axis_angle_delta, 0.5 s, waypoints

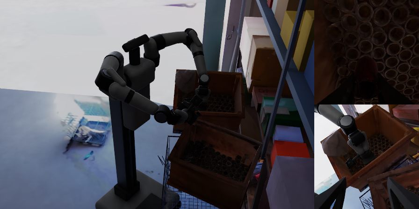R 428 -27 1212, -18 95 -24, 90 7 -43, 55. L 302 277 969, -24 35 -90, -45 78 43, 27. Base. Camera 1077 -1149 2114, -51 65 -56, 79 61 0

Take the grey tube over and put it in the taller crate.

right position: 0.0 0.0 0.0; gripper: 5.6
left position: -0.1 0.5 -0.5; rotation: 0.96 0.24 -0.12 0.9; gripper: 1.6
